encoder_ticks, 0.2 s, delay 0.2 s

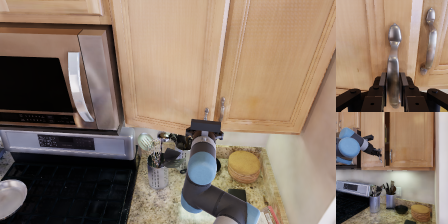R joints -210 -99 103 -168 -66 -7, 614 -82 601, 96 -9 -26, -9 -100 0, 14. Camera -120 -1 1214, 79 6 -60, 7 -100 0
-340,926,3225,134,1294,1970,14

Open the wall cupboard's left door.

-328,866,3272,142,1257,1981,0
